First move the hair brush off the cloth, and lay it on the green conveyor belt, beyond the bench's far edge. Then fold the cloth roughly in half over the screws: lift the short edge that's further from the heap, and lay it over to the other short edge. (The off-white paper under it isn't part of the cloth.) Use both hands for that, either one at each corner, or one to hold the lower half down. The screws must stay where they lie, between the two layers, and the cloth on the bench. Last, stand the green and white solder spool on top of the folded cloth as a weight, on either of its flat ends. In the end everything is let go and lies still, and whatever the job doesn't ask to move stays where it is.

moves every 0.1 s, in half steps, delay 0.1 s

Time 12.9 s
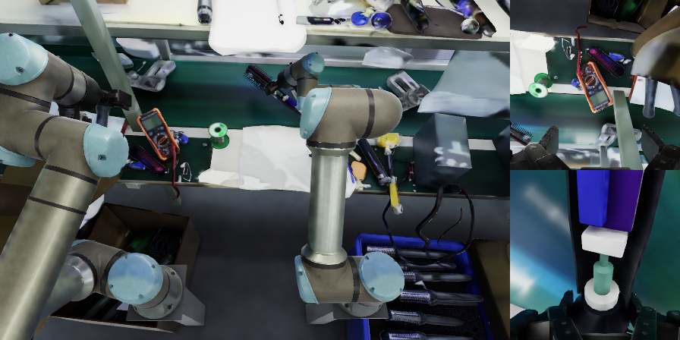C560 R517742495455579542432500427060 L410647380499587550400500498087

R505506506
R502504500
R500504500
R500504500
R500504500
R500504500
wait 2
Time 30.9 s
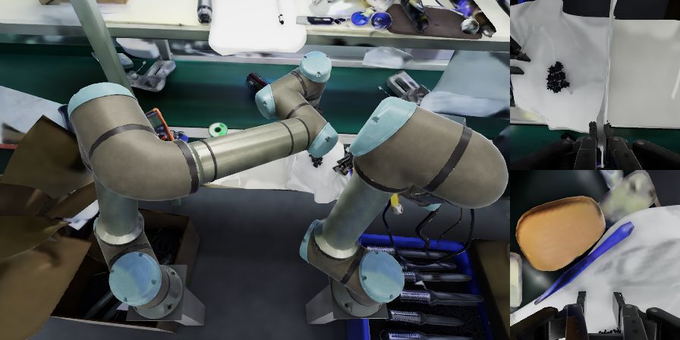C560 R580752402466590526440500420032 L539703413502597524400501501009

L535498505503500490492
L534498503503500490492
L534502503501500492492
L536498502503500490492
L531498505503500492492
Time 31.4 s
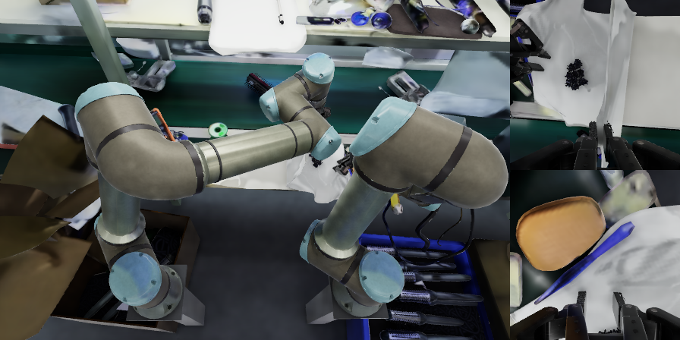C560 R580752402466590526440501420032 L546703414509596525400509501009

L530500503503500492492
L530506501499500492492
L536506500499500490492
L534506501499500490492
L534506501501498490492
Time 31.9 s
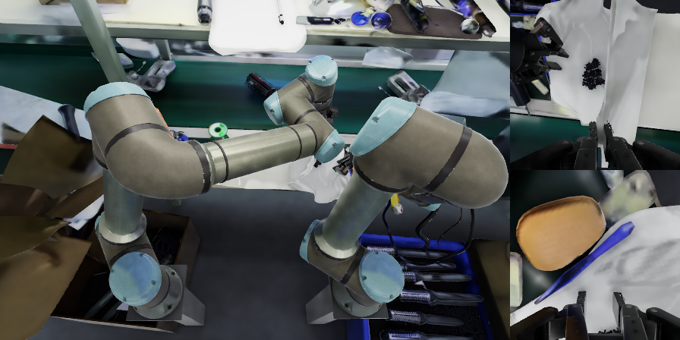C560 R580752402466590526440501420032 L553704414516595526401516502009

L534506501501498490492
L534506501501500490492
L530508499499500492492
L532508499499500492492
L532510499499500492492
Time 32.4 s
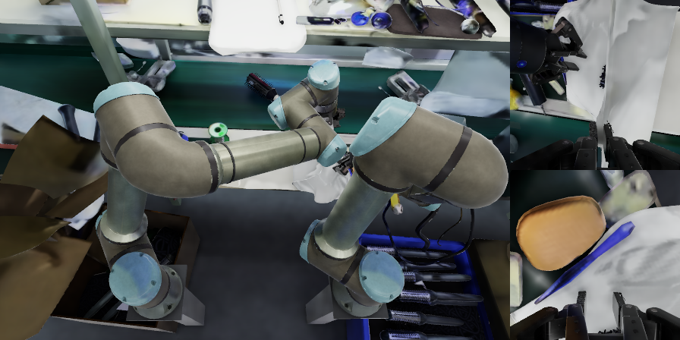C560 R580752402466590526440501420032 L560705414522594526403523501009

L534512501501500490492
L532512501501500490492
L530514501501500490492
L530514499499500492492
L530514499499500490492
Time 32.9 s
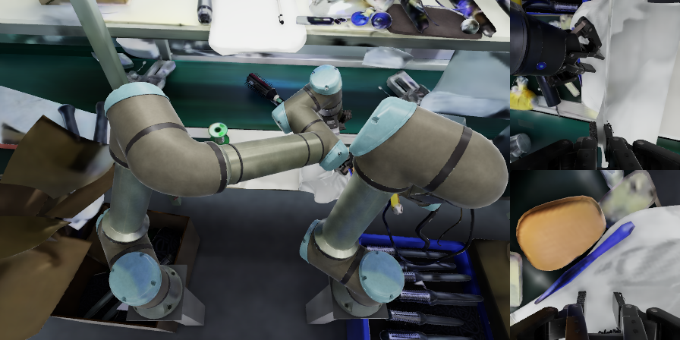C560 R580752402466590526440501420032 L568708414529592526405530501009

L530512499499500492492
R510496497 L528514501501500492492
R522490496 L526518501
R530484495 L526518501
R532482497 L526518499500500498492
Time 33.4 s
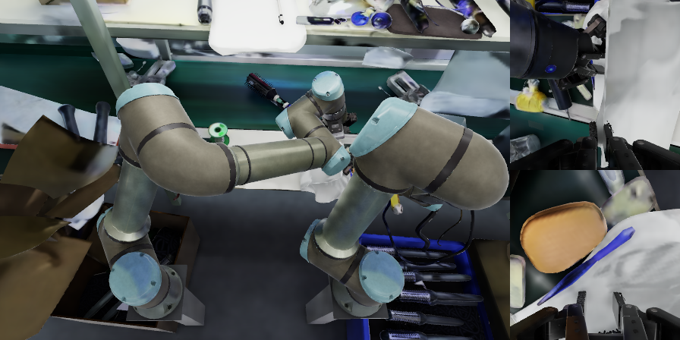C560 R582751402466590526440500420032 L574711414534590526406535501009

R530480499 L528518499
R532480499 L528516499500500496492
R530480499 L528518499
R530480499 L528518499500500496492
R522484500 L522514498
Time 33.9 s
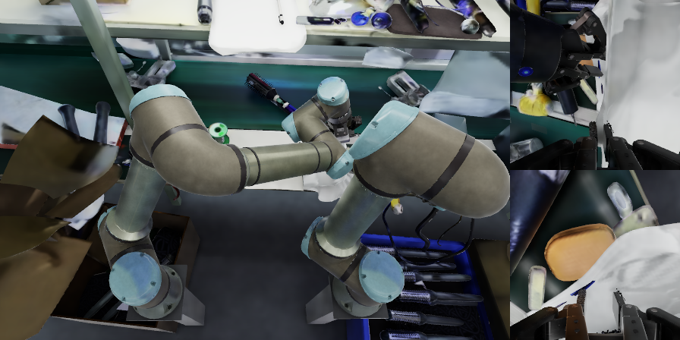C560 R588747401466590526440500420031 L580715414536590526407537501009

R524484498 L520514498
R523484494 L518516498
R529480491 L524522500
R529480491 L522524500
R529480493 L524524500
